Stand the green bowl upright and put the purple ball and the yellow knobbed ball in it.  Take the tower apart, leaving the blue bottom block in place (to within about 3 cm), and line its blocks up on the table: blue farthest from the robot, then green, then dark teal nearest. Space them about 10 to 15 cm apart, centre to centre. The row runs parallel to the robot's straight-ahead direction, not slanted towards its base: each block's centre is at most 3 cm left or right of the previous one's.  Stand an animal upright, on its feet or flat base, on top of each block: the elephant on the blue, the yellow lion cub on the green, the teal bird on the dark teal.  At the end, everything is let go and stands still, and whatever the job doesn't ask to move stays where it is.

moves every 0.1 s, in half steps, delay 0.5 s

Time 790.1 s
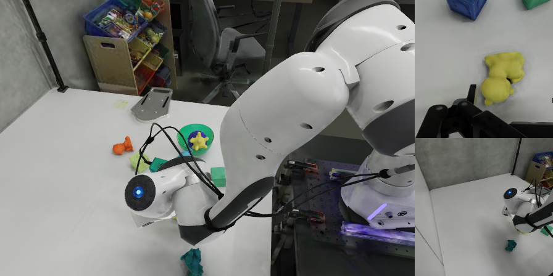C544 R482684363516587546594501465088e554544326

R513584523493502488500
R510570513493502491500
R501550502491500495500
R496538495491500495500
R495528494489500496500
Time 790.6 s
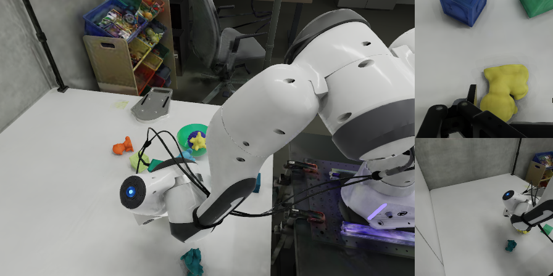C544 R484693371526585546593490464088e549551329

R495524494489502496500
R496524495489502496500
R499524496489502496500
R499526496491502495500
R498526494491502495500
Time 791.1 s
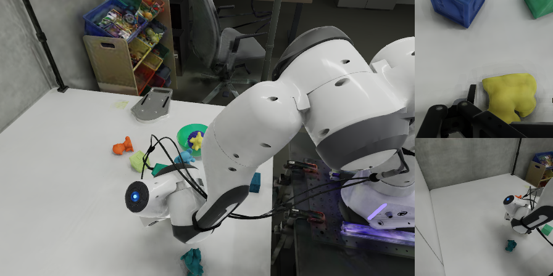C544 R485699373528584547593489465088e547556330

R498526494491502495500
R499526496491502495500
R501526494491502495500
R501526494491502495500
R501526494491502495500
R501526494491502495460
R501524494491502495460
R499522498492502496460
R498514501495500496460
R500508500498500497460
R500508497498500497460
R500508497499500498460
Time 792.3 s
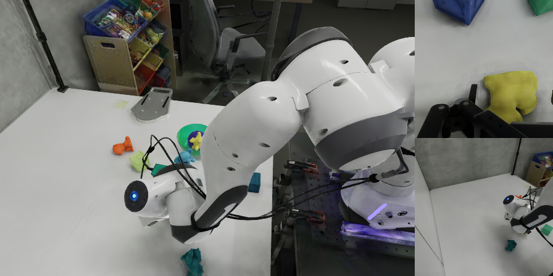C544 R485700372529585545593488464077e546556330

R500508497499500498460
R500508497499500498460
R500508497
R500508497
R500508497
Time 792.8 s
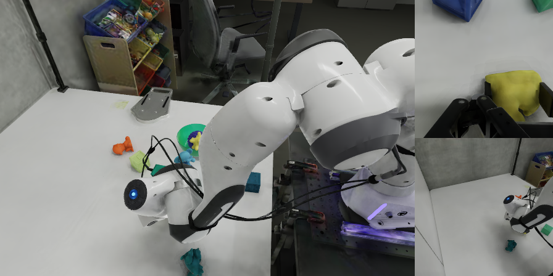C544 R485701373529585544592487464058e546557331

R500508497
R500508497
R500508497
R500508497
R500508497
R500508497
R500508497
R500508497
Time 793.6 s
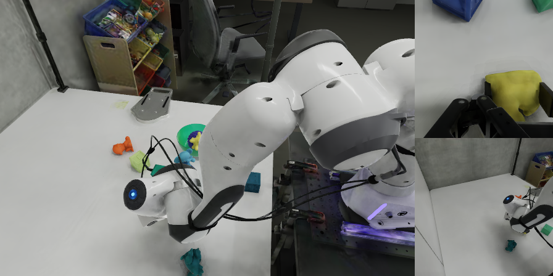C544 R485701373530585544592486464058e546557331

R500508497
R500508497
R500508497
R500508497
R500508497
R500508497
R500488497
R499470498
R500434500496500501490
R501400502494502502490
R514380512480508510490
R534370524467512516490
R555388535453516521490
R566408542445518527490
R575430538441520528490
R577444531441518531490
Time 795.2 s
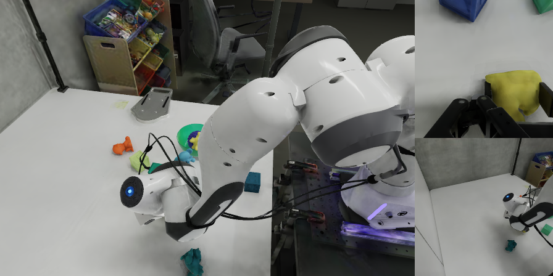C544 R482695372528586542593487465057e547552335

R572450525443518531490
R566452520448516531490e575418629
R560454519452514530490
R558454519454512528490
R556456523455512527490
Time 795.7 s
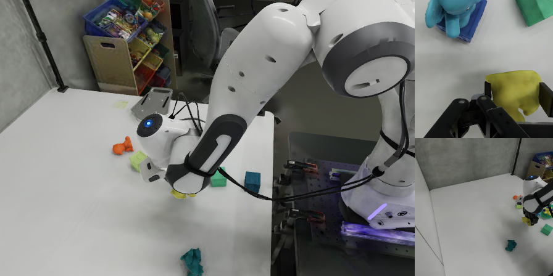C544 R486684380520597514590487459057e553536349

R555458525456514529490
R558460526454514528490
R562460525449514529490
R564458526445514530490
R562458528443514531490
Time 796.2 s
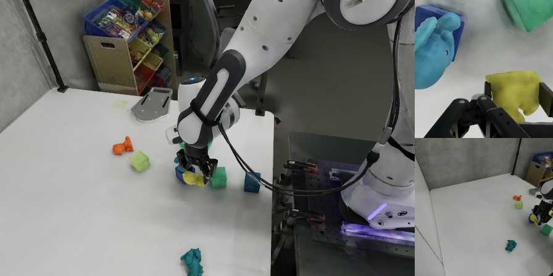C544 R494680386500597474587487452057e562527375

R559466527445514530490
R554476524445516530490
R548494519450514526490
R538506516451512525490
R526532508464508518490
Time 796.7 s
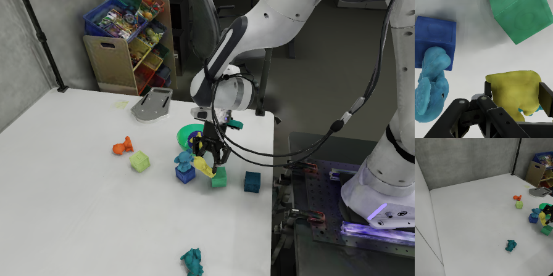C544 R500676393479583448583487446057e571526391

R516552501476504511490
R509554493486500505490
R505546486491496502490e493546533
R503524485494496499490e499526518
R506508488
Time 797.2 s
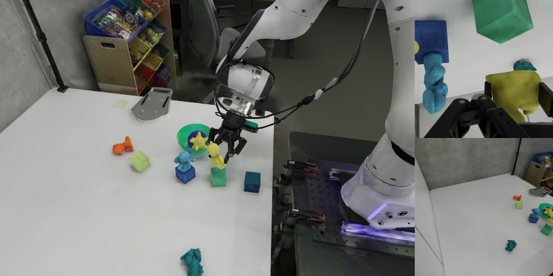C544 R509673401458554428579484442057e579532408

R514500492
R517498492
R518498491500494497490
R520498490502494496490
R521500488502494496490
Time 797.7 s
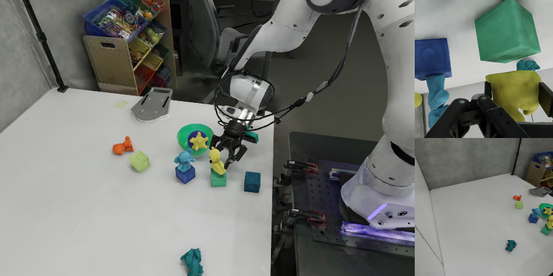C544 R508681401455548425579483441057e578541416

R521500488502494496490
R523500487502494496490
R523500487502494496490
R523500487502494496490
R523500487502494496490
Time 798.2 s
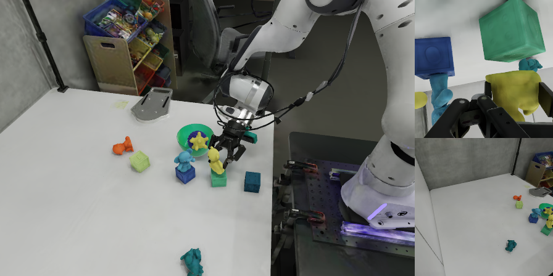C544 R508681401454548425579483441057e579542417

R524500489502494496490
R531506484498498494490
R535512483495502494490
R535520483494502495490
R530526487494504495490
R523526490495502496490
R517524492
R511516494e510512513
R506510498e510508510
R504508499
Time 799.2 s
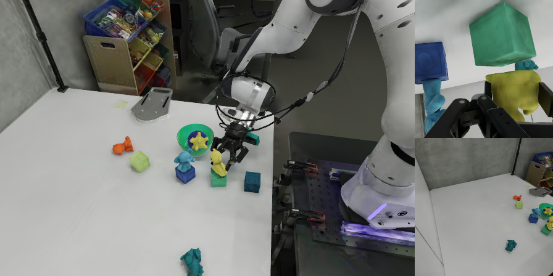C544 R511682400455547424579481441057e579543417

R506508501
R507508499
R507508499
R507508499
R507508499
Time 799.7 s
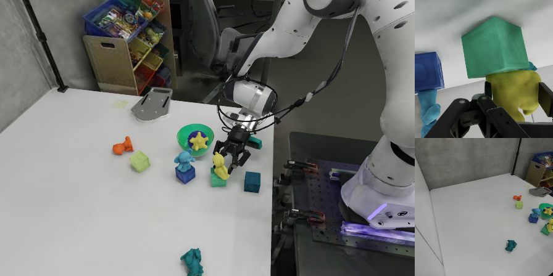C544 R512685398454545424578479440057e580545420

R507508499503498498532
R504506499503498498532
R504506499500498497532
R506504498500500497525
R504502499500500497516
R504502499500500497508
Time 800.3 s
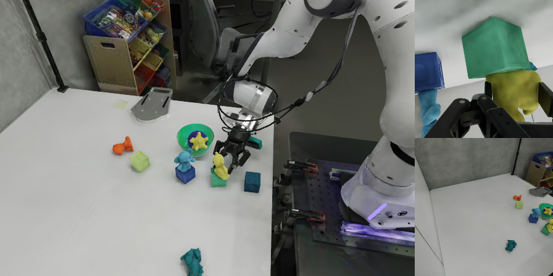C544 R512685398454546424578480441057e580545420

hold
hold
hold
R503500498
R503500498
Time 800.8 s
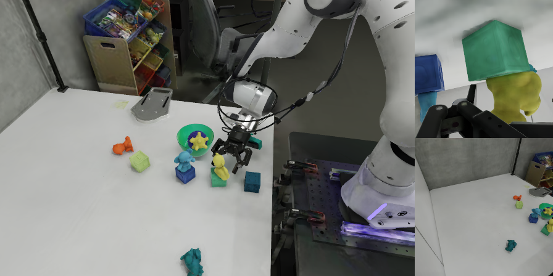C544 R513686399454547424578480441088e580545420

hold
hold
hold
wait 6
R508488514
R518478529
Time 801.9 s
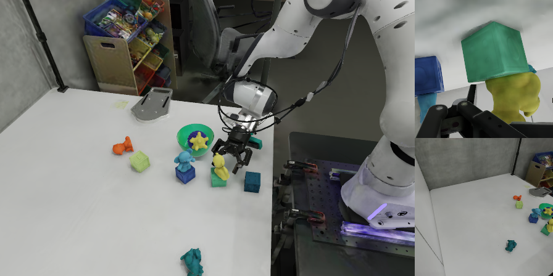C544 R513686398455547424578479441088e581545420

R533458555
R544440580
R554422595
R556412601e558454500
R546396576507492502500e550430474
R538382549517484502500
R508380481531472501500
R484378421543462497500
R470394374552456495500
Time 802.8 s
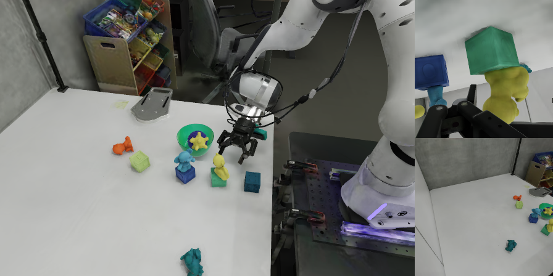C544 R520681408456549425578479441088e585541420

R466412352561454493500
R471432348564454494500
R478446355565456495500
R482460367563456497500
R482470372562456498500
